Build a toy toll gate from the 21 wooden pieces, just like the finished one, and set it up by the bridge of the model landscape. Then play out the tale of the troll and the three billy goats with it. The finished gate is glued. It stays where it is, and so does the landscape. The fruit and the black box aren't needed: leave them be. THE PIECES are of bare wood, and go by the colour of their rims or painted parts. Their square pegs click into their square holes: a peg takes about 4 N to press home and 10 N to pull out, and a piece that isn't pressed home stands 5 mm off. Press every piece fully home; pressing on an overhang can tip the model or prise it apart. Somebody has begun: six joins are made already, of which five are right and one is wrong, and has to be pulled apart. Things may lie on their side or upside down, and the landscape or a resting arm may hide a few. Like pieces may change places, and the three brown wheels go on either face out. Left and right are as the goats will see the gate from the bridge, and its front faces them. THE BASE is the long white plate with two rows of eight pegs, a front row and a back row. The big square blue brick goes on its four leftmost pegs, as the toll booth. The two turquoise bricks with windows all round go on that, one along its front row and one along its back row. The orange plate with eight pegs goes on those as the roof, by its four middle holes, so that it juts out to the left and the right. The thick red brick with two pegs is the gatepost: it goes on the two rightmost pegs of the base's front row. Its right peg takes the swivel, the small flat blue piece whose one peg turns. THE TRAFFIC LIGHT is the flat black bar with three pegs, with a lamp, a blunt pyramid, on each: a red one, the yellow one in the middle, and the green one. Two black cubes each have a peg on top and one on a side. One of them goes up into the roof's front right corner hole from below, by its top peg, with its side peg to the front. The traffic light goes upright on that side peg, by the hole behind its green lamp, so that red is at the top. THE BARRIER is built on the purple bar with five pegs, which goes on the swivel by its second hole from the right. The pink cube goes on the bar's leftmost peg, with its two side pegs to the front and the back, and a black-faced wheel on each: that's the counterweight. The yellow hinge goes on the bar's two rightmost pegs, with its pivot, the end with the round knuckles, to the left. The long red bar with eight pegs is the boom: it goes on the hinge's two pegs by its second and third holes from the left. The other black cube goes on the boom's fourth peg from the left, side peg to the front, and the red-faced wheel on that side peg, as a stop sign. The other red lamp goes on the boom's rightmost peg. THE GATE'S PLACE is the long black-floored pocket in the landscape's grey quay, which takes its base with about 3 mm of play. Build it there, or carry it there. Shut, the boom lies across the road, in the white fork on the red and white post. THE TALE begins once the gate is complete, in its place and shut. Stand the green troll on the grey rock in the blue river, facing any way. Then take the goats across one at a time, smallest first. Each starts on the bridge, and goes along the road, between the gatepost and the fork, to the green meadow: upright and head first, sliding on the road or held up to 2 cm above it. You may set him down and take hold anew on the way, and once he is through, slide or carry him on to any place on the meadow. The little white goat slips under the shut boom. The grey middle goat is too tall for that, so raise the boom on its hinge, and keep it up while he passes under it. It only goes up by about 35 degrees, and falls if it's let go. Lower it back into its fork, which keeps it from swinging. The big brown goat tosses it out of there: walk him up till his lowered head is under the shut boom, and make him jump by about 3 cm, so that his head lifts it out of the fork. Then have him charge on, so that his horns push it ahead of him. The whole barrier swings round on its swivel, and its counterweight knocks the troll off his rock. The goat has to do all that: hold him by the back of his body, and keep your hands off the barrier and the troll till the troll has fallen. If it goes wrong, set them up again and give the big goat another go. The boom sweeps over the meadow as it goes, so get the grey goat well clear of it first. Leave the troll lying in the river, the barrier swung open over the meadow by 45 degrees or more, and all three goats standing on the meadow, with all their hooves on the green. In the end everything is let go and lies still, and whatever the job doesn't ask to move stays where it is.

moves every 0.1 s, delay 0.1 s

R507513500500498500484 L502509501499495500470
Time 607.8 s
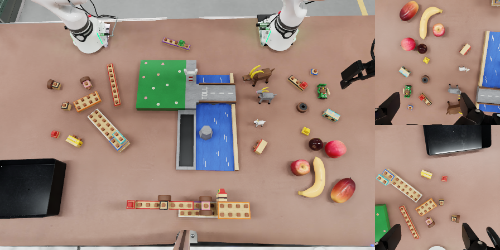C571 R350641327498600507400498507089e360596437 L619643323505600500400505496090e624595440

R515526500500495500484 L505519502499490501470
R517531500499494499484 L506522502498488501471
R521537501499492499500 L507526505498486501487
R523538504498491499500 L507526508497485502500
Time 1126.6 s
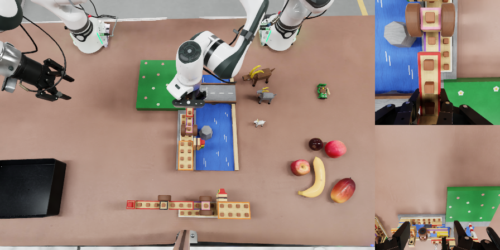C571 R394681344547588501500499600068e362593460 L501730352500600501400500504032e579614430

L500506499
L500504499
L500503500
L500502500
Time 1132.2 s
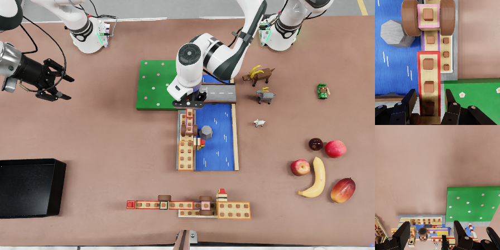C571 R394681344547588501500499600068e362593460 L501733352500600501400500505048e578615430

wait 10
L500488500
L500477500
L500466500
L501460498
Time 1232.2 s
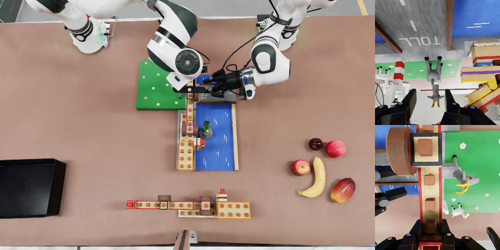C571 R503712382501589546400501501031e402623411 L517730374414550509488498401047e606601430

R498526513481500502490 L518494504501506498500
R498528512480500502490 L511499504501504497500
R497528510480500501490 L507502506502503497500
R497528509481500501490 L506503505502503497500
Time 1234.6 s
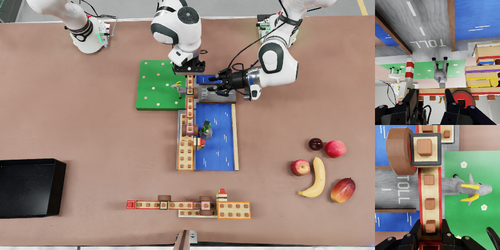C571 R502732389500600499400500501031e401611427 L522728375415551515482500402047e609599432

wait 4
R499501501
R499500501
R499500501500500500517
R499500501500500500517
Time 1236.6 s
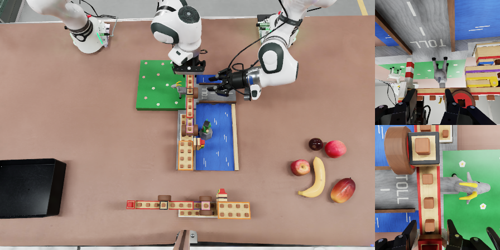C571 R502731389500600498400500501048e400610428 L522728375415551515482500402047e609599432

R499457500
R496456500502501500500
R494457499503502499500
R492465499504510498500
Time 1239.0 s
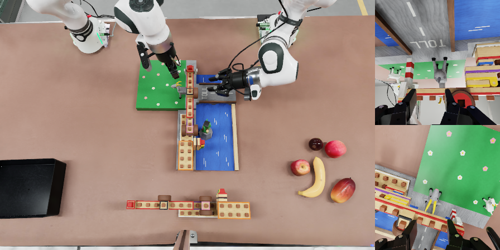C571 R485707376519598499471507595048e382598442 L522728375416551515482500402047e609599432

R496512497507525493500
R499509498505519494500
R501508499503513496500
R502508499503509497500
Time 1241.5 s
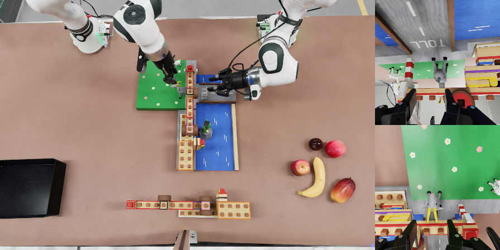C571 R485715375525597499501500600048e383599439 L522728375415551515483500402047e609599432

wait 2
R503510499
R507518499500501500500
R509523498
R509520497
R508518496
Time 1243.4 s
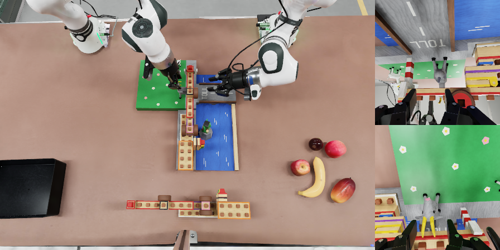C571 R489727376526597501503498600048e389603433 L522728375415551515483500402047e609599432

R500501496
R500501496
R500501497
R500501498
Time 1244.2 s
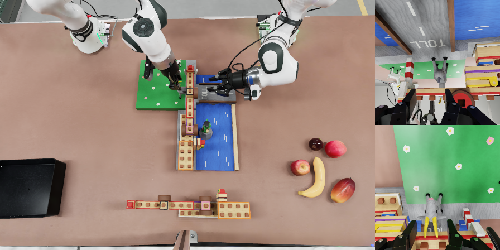C571 R490728375526597499502500600048e389603433 L522728375415551515483500402047e609599432

R499500500500501500460
R498500501501500500469
R498500501501500500479
R498500501501500500479
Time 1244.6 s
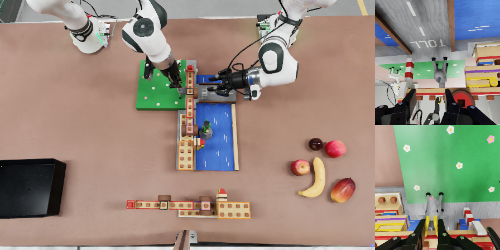C571 R490728374526597499503501600021e389603432 L522728375415551515483500402047e609599432

R498500501501500500479
R498500501
R498500501
R498500501
R498500501
R498500501
R498500501
R498500502
R499500502
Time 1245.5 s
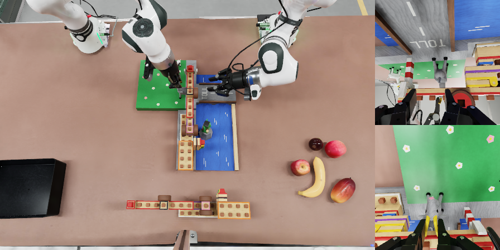C571 R490728374526597499504500600021e389603432 L522728375415551515483500402047e609599432

R499500502
R499501502
R499500502
R499500502
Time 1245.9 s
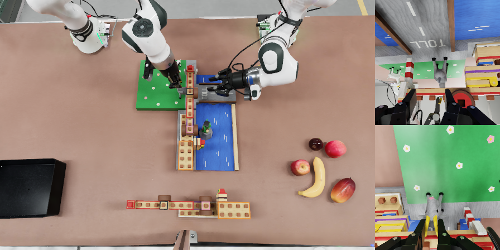C571 R490728374526596499503500600021e389603432 L522728375415551515483500402047e609599432

R499500502
R499500502
R499500502
R499500502
R499500502
R500495501500499502490
R502490501500499503490
R503490500
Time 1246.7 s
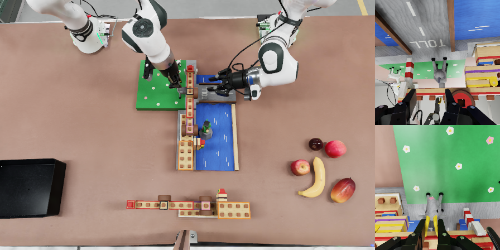C571 R489727375525597500502499600021e389603432 L522728375415551515482500402047e609599432

R505490497
R496490495497500500490
R487491494497500500490
R473491500497500500490
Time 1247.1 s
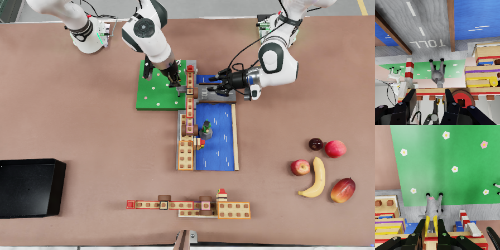C571 R488727376523597502502498600021e388602434 L522728375415551515482500402047e609599432

R460492505497500500490
R463492507497500499490
R465491517497500498490
R469491525496500497490
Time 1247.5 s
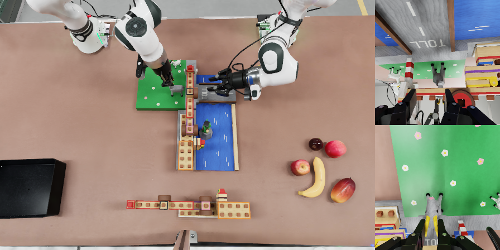C571 R479727377521598502501497600021e385600437 L522728375415551515482500402047e609599432

R476491524496501497490
R477492529496501497490
R478491532496501497490
R482492527496501496490
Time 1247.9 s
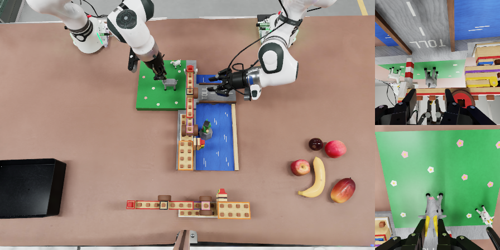C571 R471727386521598503501497600021e379597444 L522728375415551515482500402047e609599432

R482491530495500496490
R482491532495500496490
R485491528495501497490
R484491531495501497490
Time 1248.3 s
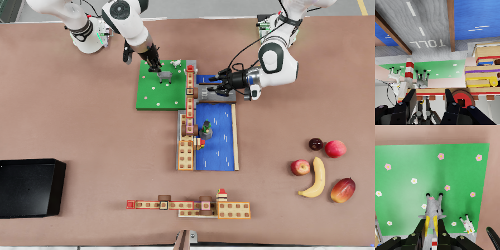C571 R465727397521598504501496600021e374594453 L522728375415551515482500402047e609599432

R484490530495501496490
R488491524495502496490
R489490521495502496490
R491490518496502496490
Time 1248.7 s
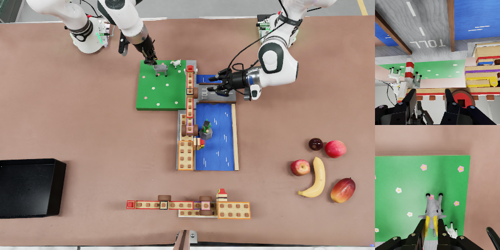C571 R459727406520598503500497600021e369594461 L522728375415551515482500402047e609599432

R493491516496502496490
R495491514496502496490
R497491511496502496490
R499490509496502496490
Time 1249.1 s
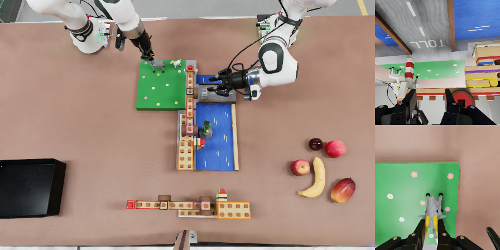C571 R456727412520598503500497600021e365593466 L522728375415551515482500402047e609599432

R501490505496502496490
R503493502496503496490
R505495500497503496490
R506497498497503496490
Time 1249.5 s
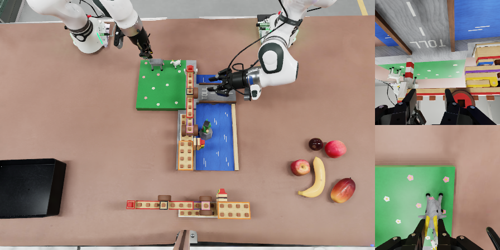C571 R454727414520598503499498600021e363594468 L522728375415551515482500402047e609599432

R507497497497503496490
R507499497497502496490
R507501497496502496490
R507501497497502496490
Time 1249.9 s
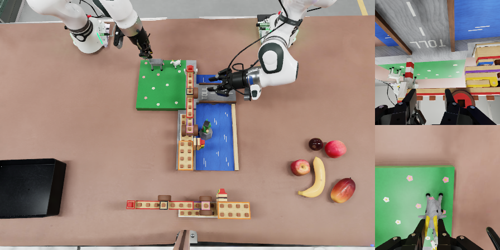C571 R454727415520598502500498600021e362594468 L522728375415551515482500402047e609599432

R507501498497502496490
R506501498497502496490
R506501498497502497490
R506500498497501497490
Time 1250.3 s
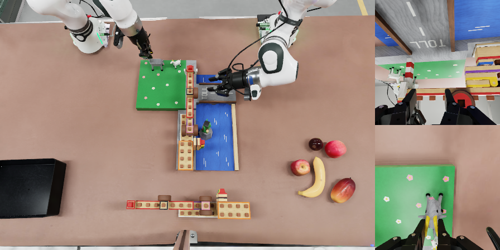C571 R454727414521598502500498600021e362594468 L522728375415551515482500402047e609599432

R506500498497501497490
R506500498497501497490
R505500498498501497490
R504500498
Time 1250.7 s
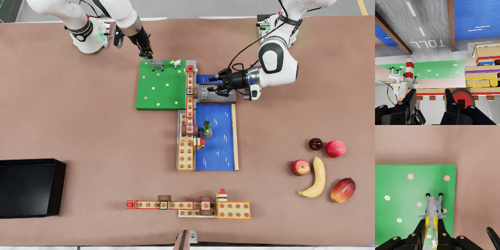C571 R455727414523597500500500600021e362594468 L522728375415551515482500402047e609599432

R504499498
R503499498
R503499498
R502499498
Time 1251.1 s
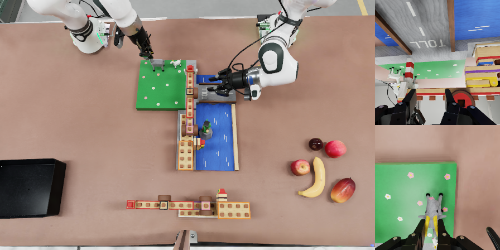C571 R455727414524597499501501600021e362594468 L522728375415551515482500402047e609599432

R502499499
R503499499
R503499500
R503499500
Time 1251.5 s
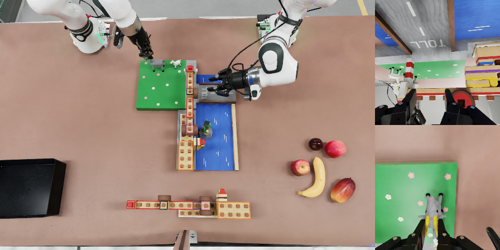C571 R455727414524597499501501600021e362594468 L522728375415551515482500402047e609599432

R503499500
hold
hold
hold
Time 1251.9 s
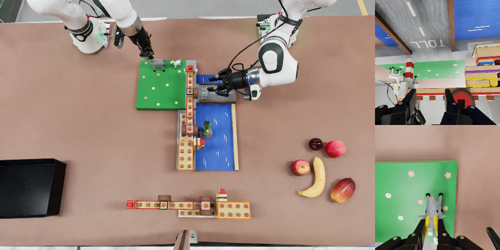C571 R456727414524597499501500600021e362594467 L522728375415551515482500402047e609599432

hold
hold
hold
R499500500500500501531 L508499503495504498523
R499500500500500501531 L515499506490507496523
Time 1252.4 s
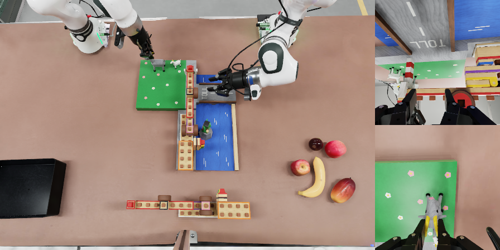C571 R456727414524597499501500600021e363594467 L522728375415551515482499402047e609599432

R497493500500500501531 L523498509485511494522
R495486500500500501522 L530495514482514492510
R492480500500500501509 L534491518480517491500
R489474500 L535488519480518491500
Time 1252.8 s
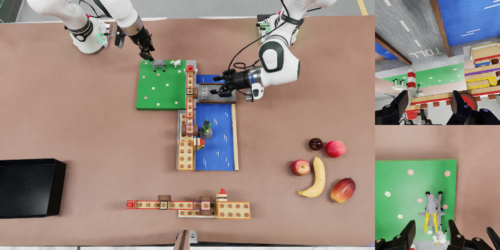C571 R457726414524597500501500600052e362594468 L527731375419557514474486405070e610598434

R484470495 L534487520480518491500
R479468492 L533488520480519491500
R471467483498501502500 L531490519481519491500
R464467475497500503500 L529491518482518491500
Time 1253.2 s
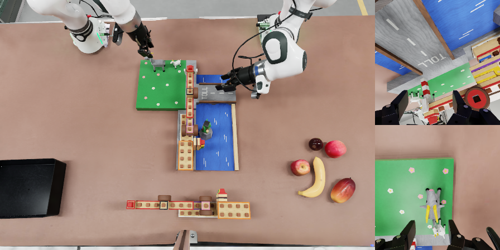C571 R456720414525597502502498600052e358594472 L534729378427567515457471415070e615596441

R466473475497499504500 L524492515486515493500
R464475471497498504500 L522493514488514494500
R462477470497498505500 L521494513489514494500
R460477466498498506500 L521494512488514493500
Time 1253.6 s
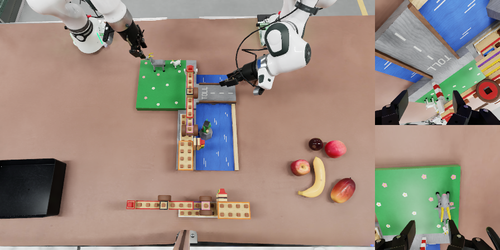C571 R449713407524597501503498600052e353595477 L540728380433572515444463426070e618594446

R466481473498498505500 L518494510491511494500
R466481472498498505500 L518493510490511494500
R464482471498497506500 L518493511490512494500
R460480467498497506500 L520494512489514493500
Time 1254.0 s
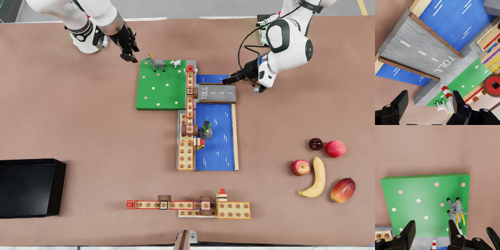C571 R442708398521598501504498600052e352596478 L543728382437576515435459436070e620594449

R466483474498498505500 L517494511491511494500
R465483473498498505500 L517493510491512494500
R464483472498498506500 L518494510490513494500
R460481468498497507500 L520494510489514493500
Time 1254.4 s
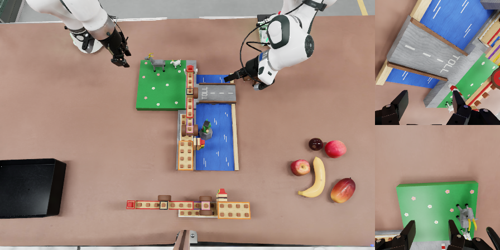C571 R434704389519598501504498600052e352596478 L547728383442580515427457447070e622593452

R466484473498498506500 L518494508491511494500
R466485472499498506500 L519493508491512494500
R465486471499498507500 L520493508491513494500
R462485466499497508500 L522494508490514493500
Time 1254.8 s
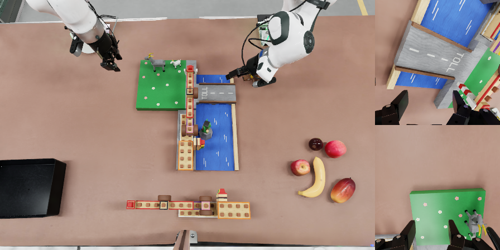C571 R426698380516599500504500600052e353596477 L550728385448584516419457460070e624593455

R468489472500497507500 L519494507491511494500
R468489470500498507500 L520494507491512494500
R467489468501498508500 L522494507491513493500
R463487464501498508500 L524494506490515493500
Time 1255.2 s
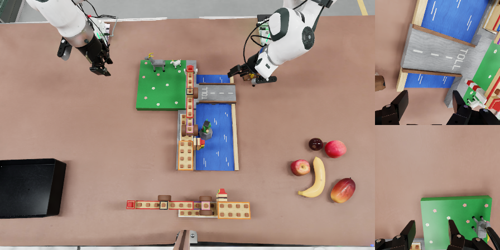C571 R419694373513599499504500600052e354595476 L552728386452586515414458471070e625593457

R468489470501498507500 L521494505492511494500
R467489469501498507500 L521494506492512494500
R466488468501497507500 L522495506492513493500
R463486465500497508500 L524494507491515492500
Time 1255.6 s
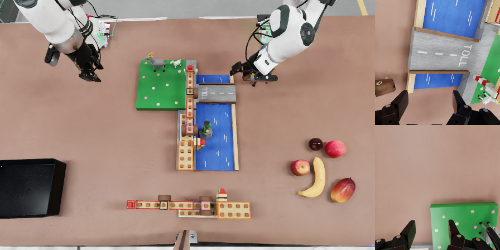C571 R412691364510600500504500600052e356594471 L555727387457589515410460484070e626593460

R468489472500497507500 L521494506493512494500
R468488471501498507500 L522493506493513494500
R466488470501498507500 L525494507492515493500
R466487469501498507500 L525494508492516492500
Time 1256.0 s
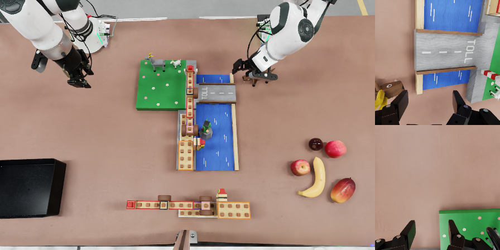C571 R405687356507600499503500600052e358594467 L558727388463592514407463498070e627593462

R463486466501498507500 L527493509492519491500
R462485465501498507500 L530492510492521490500
R470489474501498506500 L533492510491524489500
R478494484501498506500 L534492510491525489500
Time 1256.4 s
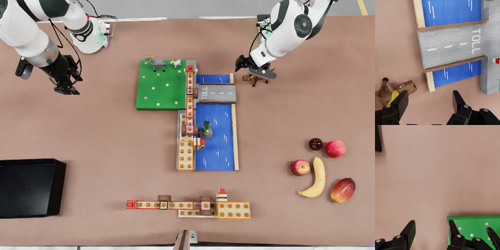C571 R396682345504600499504501600052e359593461 L563727390473595514407470521070e629593466

R485498493501498505500 L535493510492525489500
R488499498501497505500 L536493510492525489500
R489498500501497505500 L537493509493525488500
R489498500501498505500 L537493509493525488500
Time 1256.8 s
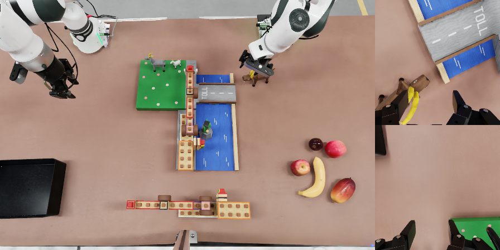C571 R395682344503600500503500600052e360593458 L569727393482597514412478542070e630593469

R491498500500498503500 L538493509493526488500
R494499499 L538494508494526488500
R496500500 L539494508494526488500
L540494507495525487500
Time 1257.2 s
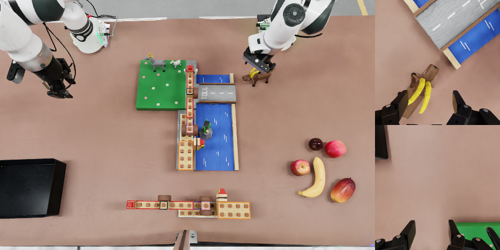C571 R393682343500600500501500600052e360593458 L575727396494599513425486565070e632594473

L541495507496525487500
L542495506496525487500
L543496506497526487500
L543497506497526487500
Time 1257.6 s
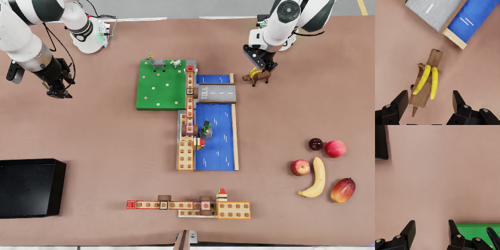C571 R393682343500600500501500600052e360593458 L582727399505599513443493582070e633595476

L540501505497524487500
L536503503497521488500e507504512
L530503501497516490500e506503509
L524503499497511492500
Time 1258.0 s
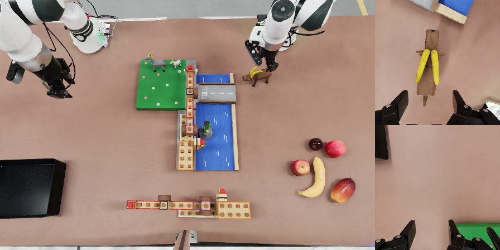C571 R393682343500600500501500600052e360593458 L590729401516598511463496593070e634595477

L518503498497508494500
L516504496497506495500
L514505495497505496500
L513507494497505496500
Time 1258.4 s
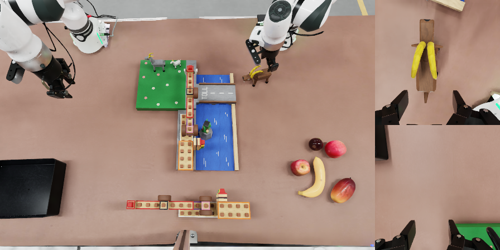C571 R393682343500600500501500600052e360593458 L593731403520597510469496595070e634595477

L512508494497504496500
L512507493497504496500
L511505493497503496500
L510502492497503496500
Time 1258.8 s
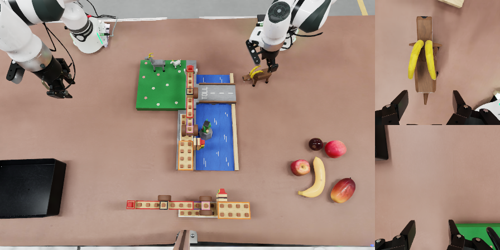C571 R393682343500600500501500600052e360593458 L594734403521597510472497596070e633595477

L509500492497502496500
L509499492497502496500
L509499492497502496500
L508499493498501497500
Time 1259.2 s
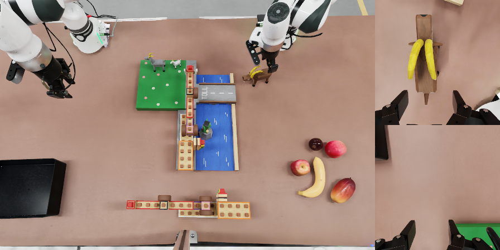C571 R393682343500600500501500600052e360593458 L595734403522597509473497596070e633595476

L506500494
L504500496
L503500497
L501500498
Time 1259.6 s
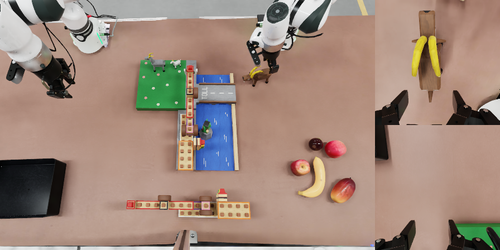C571 R393682343500600500501500600052e360593458 L596734402524597507475499597070e633595476

hold
hold
hold
hold
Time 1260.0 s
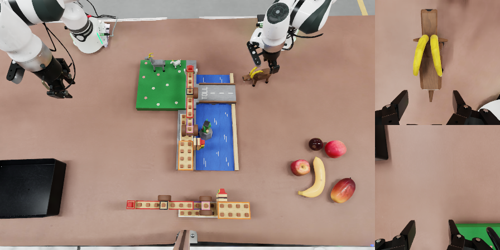C571 R393682344500600500501500600052e360593458 L596734401524597507473499596070e633595475

L502508499
L504516500
L506520501
L507522504
L507521505
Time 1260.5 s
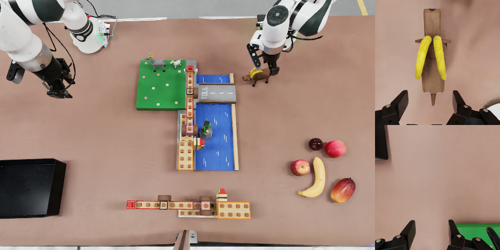C571 R393682344500600500501500600052e360593458 L597737400524597507473500596070e631594473

L506517505
L505514504
L505512504
L504509504
